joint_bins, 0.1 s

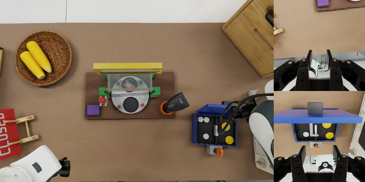R joints -48 -3 49 -108 1 88 7, 459 -359 218, -32 -1 -95, -6 -100 4, 57. L joints 8 -39 -22 -130 -14 94 0, 342 264 303, 0 0 -100, -11 -99 0, 35. Camera 484 11 870, 13 1 -99, -1 -100 -1

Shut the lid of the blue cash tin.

142 151 124 154 118 111 135 166 128 128 128 128 128 128 128 102
